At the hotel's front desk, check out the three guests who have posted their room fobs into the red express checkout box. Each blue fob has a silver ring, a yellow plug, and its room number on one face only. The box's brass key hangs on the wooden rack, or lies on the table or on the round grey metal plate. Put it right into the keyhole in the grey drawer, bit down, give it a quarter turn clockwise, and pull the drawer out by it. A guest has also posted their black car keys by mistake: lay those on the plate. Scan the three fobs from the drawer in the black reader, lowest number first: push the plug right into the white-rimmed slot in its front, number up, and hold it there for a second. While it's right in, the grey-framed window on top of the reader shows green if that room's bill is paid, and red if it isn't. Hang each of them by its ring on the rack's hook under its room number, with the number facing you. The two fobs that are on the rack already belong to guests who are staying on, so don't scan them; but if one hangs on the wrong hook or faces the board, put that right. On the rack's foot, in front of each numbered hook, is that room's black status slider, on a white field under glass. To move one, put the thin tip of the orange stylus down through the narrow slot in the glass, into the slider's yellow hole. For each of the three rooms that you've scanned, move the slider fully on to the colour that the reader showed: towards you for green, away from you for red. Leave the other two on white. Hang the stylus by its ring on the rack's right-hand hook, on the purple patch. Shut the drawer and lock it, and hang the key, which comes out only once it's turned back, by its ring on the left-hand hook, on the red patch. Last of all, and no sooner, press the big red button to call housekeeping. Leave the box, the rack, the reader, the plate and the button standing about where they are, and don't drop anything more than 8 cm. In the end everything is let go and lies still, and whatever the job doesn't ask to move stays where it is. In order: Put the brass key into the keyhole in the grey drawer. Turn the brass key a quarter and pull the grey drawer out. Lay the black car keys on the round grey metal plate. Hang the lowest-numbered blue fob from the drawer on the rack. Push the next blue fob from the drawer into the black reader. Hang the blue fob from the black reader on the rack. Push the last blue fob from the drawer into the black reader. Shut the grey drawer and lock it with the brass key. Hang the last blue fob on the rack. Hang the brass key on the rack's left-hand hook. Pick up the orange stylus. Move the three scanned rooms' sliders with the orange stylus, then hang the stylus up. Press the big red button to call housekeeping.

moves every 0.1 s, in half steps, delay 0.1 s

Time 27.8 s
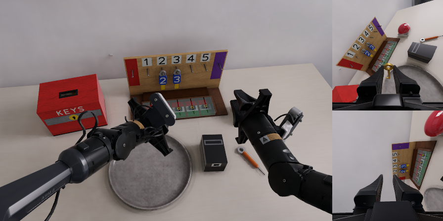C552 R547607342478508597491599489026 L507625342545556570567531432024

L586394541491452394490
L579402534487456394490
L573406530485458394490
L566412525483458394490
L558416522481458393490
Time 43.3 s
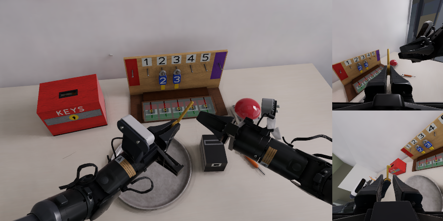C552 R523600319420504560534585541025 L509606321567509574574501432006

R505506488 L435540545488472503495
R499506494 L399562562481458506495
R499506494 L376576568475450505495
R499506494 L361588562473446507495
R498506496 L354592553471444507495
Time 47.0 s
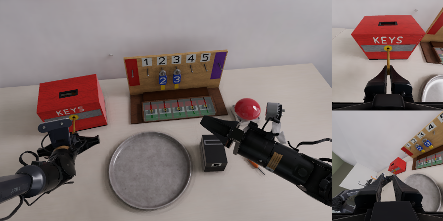C552 R523600318419504559533585541025 L430651343480560577597499526006

L495500508
L497500508498502500495
L497500508
L497500508
L497500512
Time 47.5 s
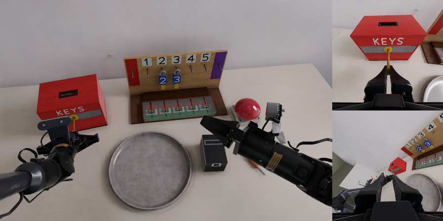C552 R523600318419504559533585541025 L430651344480561577597499525006

L494502515
L497500514
L497500512
L497500512
L497500512
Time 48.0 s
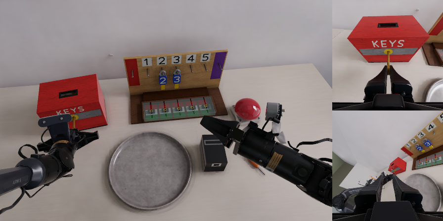C552 R523600318419504559533585541025 L429652347480561577597499525006

L497500510
L497500506
L500500500
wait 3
L500500500497500508495
L500500500496500516495
L500500500492498533495
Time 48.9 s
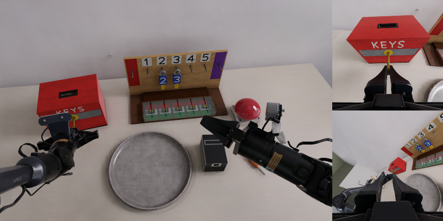C552 R523600318419504559533585541025 L429652347479561577597503524006

L498500500489496547495
L496500500486496559495
L494498499483496563495
L494498499483496563495
L494498499483496563495
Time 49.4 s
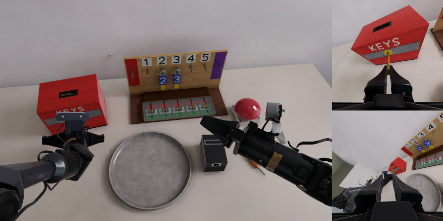C552 R523600318419504559533585541025 L429652347456555571588541523006

L494498499483498563495
L496498500483498563495
L496498500487498549495
L498498500490498537495
L498498500496500522495
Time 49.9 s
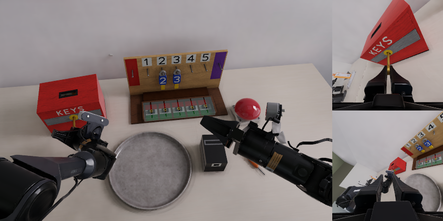C552 R523600318419504559533585541025 L429652347437541566566573517006

L498498502499500510495
hold
hold
L498500502500500502540
L498498502500500502540
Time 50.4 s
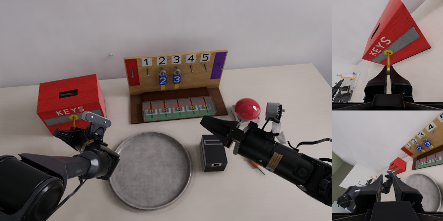C552 R523600318419504559533585541025 L429652347436540566563576516016

L498498500500498502540
L498498498500498500522
L498498498502498500508
L498500496
L498500496
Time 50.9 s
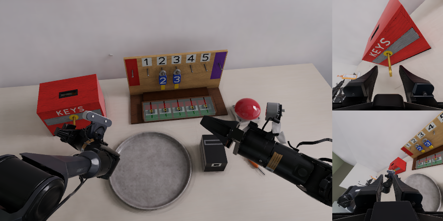C552 R523600318419504559533585541025 L429652348436539566562577516057

hold
hold
hold
hold
L500504498503500488500
